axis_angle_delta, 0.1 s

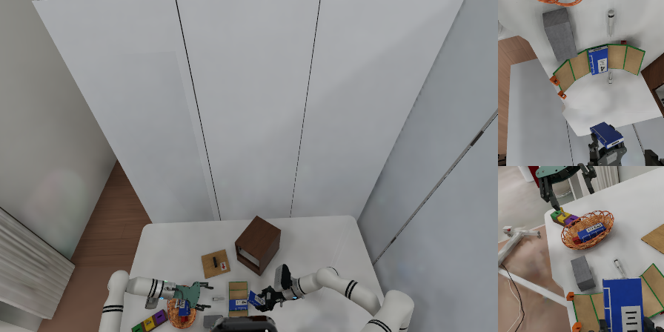R 260 -59 153, -2 73 -69, 95 -20 -24, 42. L 264 142 230, -3 -86 -52, 98 -13 16, 57. Camera -48 -35 1271, 69 -1 -72, -4 -100 -3

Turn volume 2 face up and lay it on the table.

right position: 1.6 -3.8 -4.0; rotation: -0.92 -0.28 0.28 19.2; gripper: 2.9
left position: -0.1 3.2 -2.3; rotation: 0.62 -0.63 -0.48 21.7; gripper: 5.8
